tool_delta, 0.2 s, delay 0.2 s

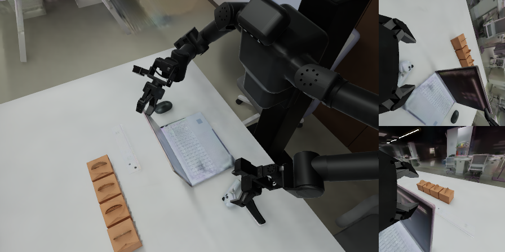R -186 828 674, -44 58 -69, 31 82 49, 71. L 153 920 383, -64 76 9, 14 0 99, 105. Camera 1100, 0 81 59, 100 0 0

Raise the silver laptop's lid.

R505533439500500500501 L500500500500500500501
